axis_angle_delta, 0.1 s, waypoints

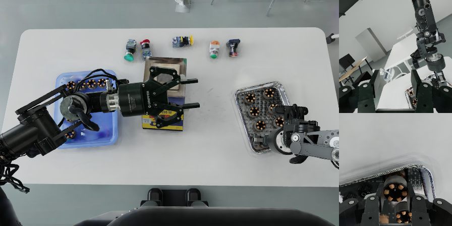R 282 -297 26, 16 -1 -99, 6 100 0, 34. L 336 -37 331, 13 -99 -1, -84 -10 -54, 52. Camera 135 1 859, 28 3 -96, 2 -100 -3

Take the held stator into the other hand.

right position: 0.7 1.4 6.5; rotation: 0.36 -0.84 -0.42 0.9; gripper: 2.2
left position: 0.0 0.0 0.0; rotation: -0.77 -0.35 0.53 0.1; gripper: 5.1
